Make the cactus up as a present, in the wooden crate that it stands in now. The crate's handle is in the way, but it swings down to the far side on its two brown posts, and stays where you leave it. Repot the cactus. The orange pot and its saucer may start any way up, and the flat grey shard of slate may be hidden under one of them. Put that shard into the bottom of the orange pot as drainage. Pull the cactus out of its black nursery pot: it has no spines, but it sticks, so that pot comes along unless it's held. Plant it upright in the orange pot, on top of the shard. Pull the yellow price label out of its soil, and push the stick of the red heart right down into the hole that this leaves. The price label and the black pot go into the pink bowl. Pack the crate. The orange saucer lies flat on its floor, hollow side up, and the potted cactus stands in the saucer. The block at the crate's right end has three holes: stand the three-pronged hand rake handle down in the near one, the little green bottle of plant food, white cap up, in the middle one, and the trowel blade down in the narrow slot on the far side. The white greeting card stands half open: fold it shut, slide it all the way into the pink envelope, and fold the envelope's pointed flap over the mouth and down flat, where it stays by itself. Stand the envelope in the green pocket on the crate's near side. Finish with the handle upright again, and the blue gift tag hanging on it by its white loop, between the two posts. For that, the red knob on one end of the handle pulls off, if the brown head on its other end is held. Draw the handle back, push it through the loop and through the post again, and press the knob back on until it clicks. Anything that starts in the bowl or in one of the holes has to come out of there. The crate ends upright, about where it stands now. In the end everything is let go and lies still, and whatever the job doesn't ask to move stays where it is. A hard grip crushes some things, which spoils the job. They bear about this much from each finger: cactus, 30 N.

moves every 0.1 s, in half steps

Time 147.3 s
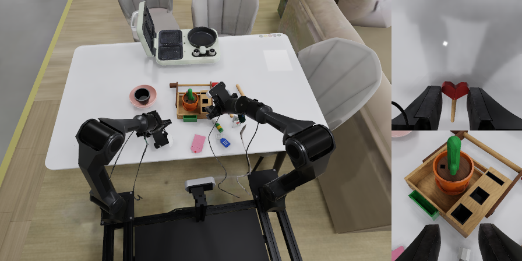C561 R514693387453571552572497569033 L452724373484592536411502455022

R474510494490490501500 L502504496
R479506491492490501500 L502504496
R479502489492490501500 L502504496
R481502487492490501500 L502504496
R481500487492490501500 L502504496
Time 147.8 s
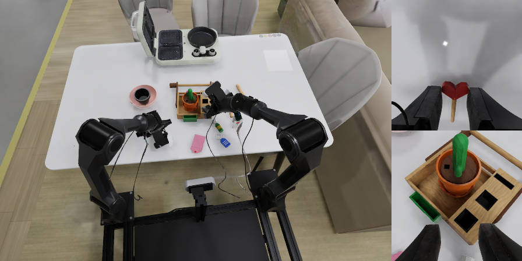C561 R511696389452573549570498572033 L452724373484592536411502455022

R483500487494490502500 L502504496
R485496485494492504500 L502504496
R489492481496494504500 L502504496
R491488479496496504500 L502504496
R491488479496496504500 L502504496
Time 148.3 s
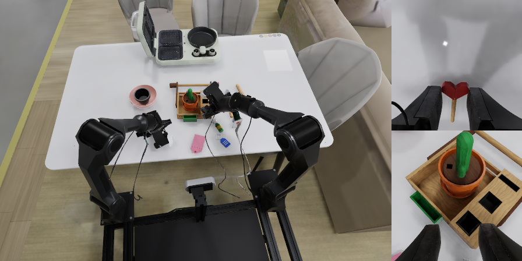C561 R509697390451574547568498573033 L452724373484592536411502455022

R493486482496496506500 L502504496
R495486482496496504500 L502504496
R497488484496496504500 L502504496
R497488488 L502504496
R498494494 L502504496
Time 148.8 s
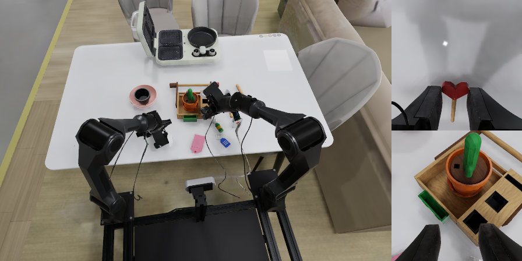C561 R508696388450574545567501574033 L452724373484592536411502455022

R500496498 L502504496
R500500498 L502504496
L502504496
L502504496
L502504496
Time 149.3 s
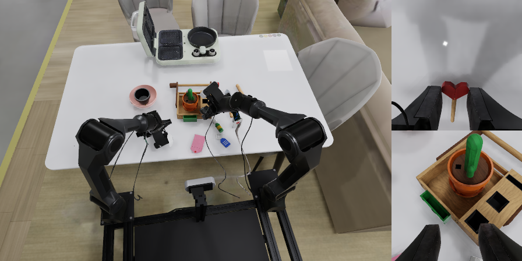C561 R508696387449574544567501575033 L452724373484592536411502455022

L502504496
L502488496
L502470496
L500446496
L502422498
L505410512508494495500
L508410525515488489500
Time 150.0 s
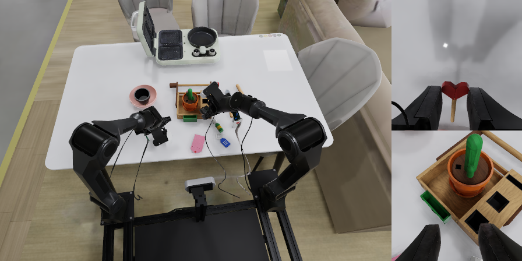C561 R508696387449574544567501575033 L453718372484592535410502456022

L512430537521478483500
L513444547525472478500
L517454555528468472500
L518454561532470470500
L524452566534472466500
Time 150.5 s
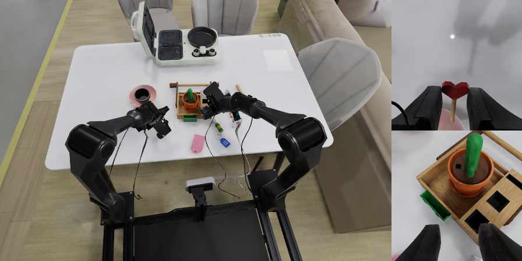C561 R508696387449574544567501575033 L455711380489589544424521439022

L526454566534472466500
L530454564532474464500
L532450564530474462500
L534448562531476460500
L534444562531476458500
